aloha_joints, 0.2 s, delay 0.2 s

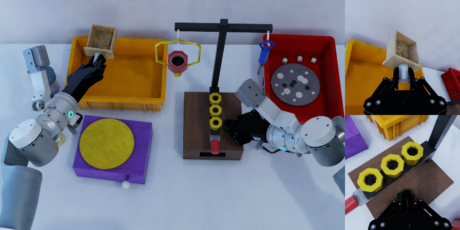R joints 47 30 -52 -80 33 40 26, 566 -22 67, 43 61 -66, 82 -57 1, 0. L joints -35 37 25 -72 -76 22 -2, 679 281 148, 90 -34 -26, -14 -82 56, 17. Camera 97 94 1056, 44 1 -90, 3 -100 0
[-0.604, 0.646, 0.434, -1.251, -1.333, 0.375, -0.041, 0.23, 0.824, 0.522, -0.903, -1.393, 0.574, 0.697, 0.455, 0.00]

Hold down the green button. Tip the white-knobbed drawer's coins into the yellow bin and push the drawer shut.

[-0.669, 0.663, 0.511, -1.187, -1.171, 0.321, -0.147, 0.00, 0.824, 0.522, -0.903, -1.393, 0.574, 0.697, 0.455, 0.00]
